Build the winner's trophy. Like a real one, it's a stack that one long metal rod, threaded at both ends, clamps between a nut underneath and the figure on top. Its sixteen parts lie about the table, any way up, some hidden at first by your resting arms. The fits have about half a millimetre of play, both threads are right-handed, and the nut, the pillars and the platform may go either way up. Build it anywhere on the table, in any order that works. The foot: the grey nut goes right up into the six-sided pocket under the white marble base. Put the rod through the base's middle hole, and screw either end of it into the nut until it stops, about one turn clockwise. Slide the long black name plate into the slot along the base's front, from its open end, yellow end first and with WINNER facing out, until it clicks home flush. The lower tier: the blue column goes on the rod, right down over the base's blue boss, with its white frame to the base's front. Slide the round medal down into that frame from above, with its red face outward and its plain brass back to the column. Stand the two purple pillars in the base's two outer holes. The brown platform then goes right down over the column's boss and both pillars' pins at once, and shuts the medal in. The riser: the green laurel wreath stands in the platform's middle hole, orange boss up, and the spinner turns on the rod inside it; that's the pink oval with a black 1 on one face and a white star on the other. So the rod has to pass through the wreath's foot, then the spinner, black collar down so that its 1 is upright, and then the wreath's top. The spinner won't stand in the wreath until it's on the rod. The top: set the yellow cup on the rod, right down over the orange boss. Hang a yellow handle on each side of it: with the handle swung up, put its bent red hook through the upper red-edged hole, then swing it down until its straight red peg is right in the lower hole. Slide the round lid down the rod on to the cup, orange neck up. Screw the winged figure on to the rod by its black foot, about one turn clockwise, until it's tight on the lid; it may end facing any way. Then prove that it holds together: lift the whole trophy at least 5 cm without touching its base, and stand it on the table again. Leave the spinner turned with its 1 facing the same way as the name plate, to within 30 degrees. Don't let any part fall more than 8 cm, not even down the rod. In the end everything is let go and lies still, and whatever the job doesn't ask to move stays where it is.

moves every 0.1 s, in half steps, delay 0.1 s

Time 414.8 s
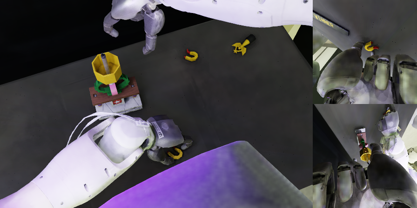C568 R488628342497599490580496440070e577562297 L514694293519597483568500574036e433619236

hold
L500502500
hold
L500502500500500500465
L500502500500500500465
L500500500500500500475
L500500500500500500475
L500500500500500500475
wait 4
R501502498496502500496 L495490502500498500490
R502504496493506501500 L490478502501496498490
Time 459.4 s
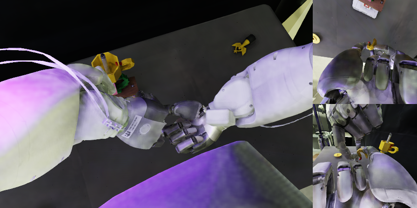C568 R495646299403475497519422559025e577563298 L493646296498591540598510482026e447541239

L501508503
L499506502497500501475
L500502500497500501475
L500500500500502500494
L500500500500502500494
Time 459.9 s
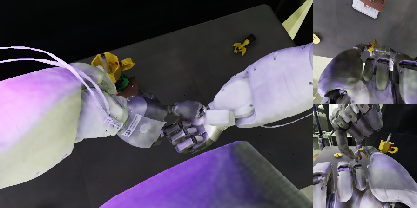C568 R495646299403474497519422559025e577563298 L493647296497592540598511482009e447541240

L501500498500500500494
hold
hold
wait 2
R502500501500500500516
R502500501500500500516
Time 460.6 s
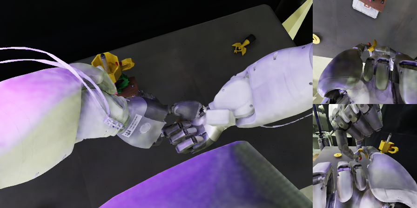C568 R495646299403474497519422559025e577563298 L493647296497592540598511482009e447541240

R500500500500500500515
hold
hold
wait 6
R511504501
R523506502
